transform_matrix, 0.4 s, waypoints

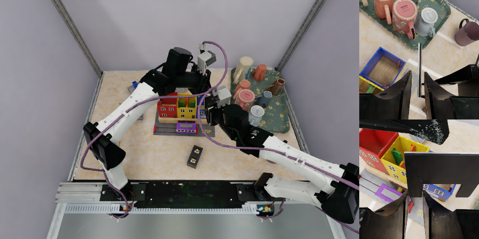R 299 -75 231, 87 41 -29, 41 -91 -5, 19. L 339 -78 311, 30 -85 -44, -87 -43 25, 16. Camera -110 21 863, 50 3 -87, 0 -100 -3
right matrix: 0.283 0.414 0.865 0.299 0.079 -0.909 0.409 -0.075 0.956 -0.048 -0.290 0.231; gripper: 0.019
left matrix: 0.403 -0.865 0.298 0.339 -0.308 -0.435 -0.846 -0.078 0.862 0.249 -0.442 0.311; gripper: 0.016

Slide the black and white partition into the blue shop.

right matrix: 0.259 0.420 0.870 0.301 0.050 -0.905 0.422 -0.072 0.965 -0.066 -0.255 0.242; gripper: 0.000
left matrix: 0.401 -0.866 0.298 0.339 -0.309 -0.434 -0.846 -0.078 0.863 0.247 -0.441 0.311
